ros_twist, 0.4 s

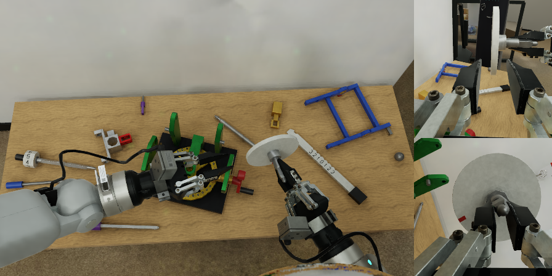R 391 -113 477, 90 44 0, 17 -34 93, 16. L 406 -7 476, 23 -97 1, -97 -22 11, 29. Camera 129 45 1214, 41 -3 -91, -6 -100 0

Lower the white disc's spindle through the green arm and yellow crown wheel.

right_twist: {linear: {x: 0.000, y: 0.001, z: 0.002}, angular: {x: 0.00, y: 0.00, z: 0.00}}
right_gripper: {position: 0.000}
left_twist: {linear: {x: 0.009, y: -0.065, z: 0.000}, angular: {x: 0.00, y: 0.00, z: -0.04}}
left_gripper: {position: 0.028}
